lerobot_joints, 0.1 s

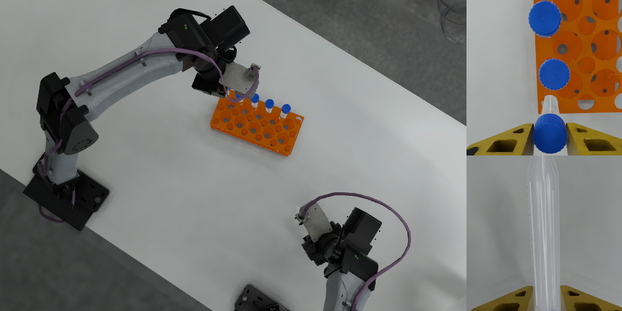R joints 1 82 45 -50 -9 -64, 229 -282 46, 6 15 -99, 91 -41 -1, 15. L joints -23 123 112 -69 15 54, 405 97 125, 6 -30 -95, -98 -20 0, 20. Camera 211 -50 971, 8 5 -100, 55 -84 0
{"right_j1.pos": 1.2, "right_j2.pos": 81.7, "right_j3.pos": 45.2, "right_j4.pos": -49.8, "right_j5.pos": -8.6, "right_j6.pos": -64.2, "right_grip.pos": 16, "left_j1.pos": -22.9, "left_j2.pos": 122.8, "left_j3.pos": 112.4, "left_j4.pos": -69.4, "left_j5.pos": 14.6, "left_j6.pos": 54.2, "left_grip.pos": 21}

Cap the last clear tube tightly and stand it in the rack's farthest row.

{"right_j1.pos": 1.2, "right_j2.pos": 81.7, "right_j3.pos": 45.2, "right_j4.pos": -49.8, "right_j5.pos": -8.6, "right_j6.pos": -64.2, "right_grip.pos": 6, "left_j1.pos": -22.5, "left_j2.pos": 122.6, "left_j3.pos": 110.4, "left_j4.pos": -67.3, "left_j5.pos": 15.3, "left_j6.pos": 54.8, "left_grip.pos": 8}
